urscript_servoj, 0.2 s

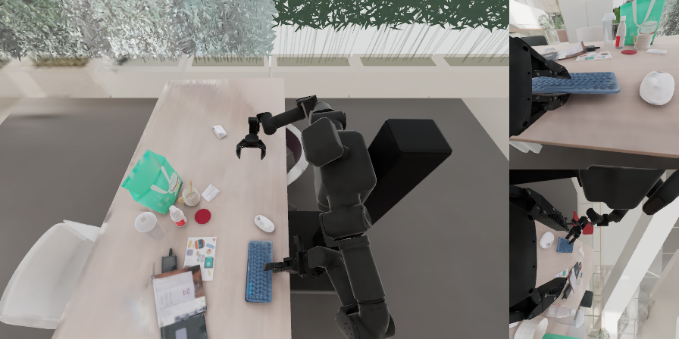R joints 7 -60 13 -96 -57 -19 76, 344 -192 255, 1 100 0, 100 -1 0, 108. L joints 35 71 -47 -145 -34 66 18, 229 278 34, 77 0 -64, -64 1 -77, 36. Camera 280 528 1220, 3 -57 -82, -100 -5 0
servoj([0.1144, -1.0547, 0.2298, -1.6842, -1.0011, -0.3385, 1.3322]) # right
rq_move(0) # right
servoj([0.6041, 1.2418, -0.8268, -2.5227, -0.5876, 1.1587, 0.3096]) # left
rq_move(170) # left

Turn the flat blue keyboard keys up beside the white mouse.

servoj([0.5548, 1.3017, -0.8221, -2.6114, -0.5543, 1.2065, 0.1373]) # left
rq_move(152) # left
